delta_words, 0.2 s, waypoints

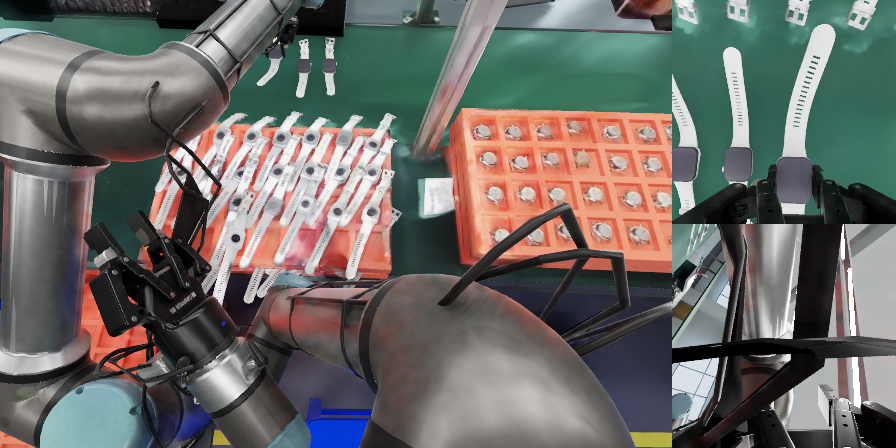R -233 338 138, -54 -43 72, -19 -77 -61, 48. L -162 647 757, 0 100 1, -100 0 1, 36. Camera 710, -1 92 39, 100 1 0

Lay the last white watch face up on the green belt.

R right 0 open 1 L right 1 down 3 away 2 tipaway 0 close 36
